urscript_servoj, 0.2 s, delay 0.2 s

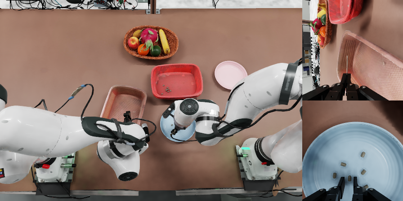R joints 38 14 29 -150 -19 161 37, 132 -128 19, 0 0 -100, 75 -66 0, 21. L joints -78 6 -15 -146 67 115 -61, 180 139 137, 82 8 -57, -57 -6 -82, 4. Camera -89 23 1049, 35 0 -94, -1 -100 0
servoj([0.6705, 0.2436, 0.4994, -2.6221, -0.3278, 2.8169, 0.6386]) # right
rq_move(195) # right
servoj([-1.3563, 0.1052, -0.2557, -2.5531, 1.1663, 2.0026, -1.0680]) # left
rq_move(243) # left

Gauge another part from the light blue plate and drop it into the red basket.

servoj([0.6670, 0.2368, 0.5034, -2.6265, -0.3243, 2.8116, 0.6345]) # right
rq_move(255) # left
